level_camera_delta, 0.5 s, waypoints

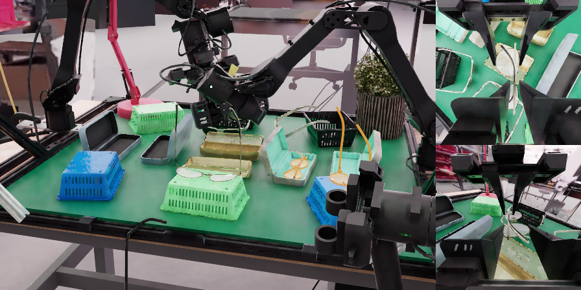R 13 373 1248, -23 28 93, 94 -18 29, 44. L -16 361 1292, 28 88 -38, -94 18 -29, 15. Camera 485, 0 35 94, 100 0 0

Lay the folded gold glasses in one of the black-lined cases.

R500500500500500500456 L502507498501500500503
